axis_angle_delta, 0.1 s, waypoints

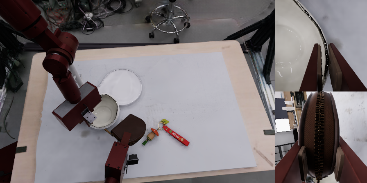R 431 -104 106, 63 66 -41, -29 -29 -91, 18. L 339 20 69, -4 -22 -98, -91 -40 12, 6. Camera 398 -234 736, 21 37 -90, 88 -48 1

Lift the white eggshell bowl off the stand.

right position: 0.0 0.0 0.0; rotation: -0.71 -0.17 -0.69 0.5; gripper: 0.4
left position: 0.0 0.0 0.2; rotation: 0.01 -0.49 -0.87 0.6; gripper: 0.0
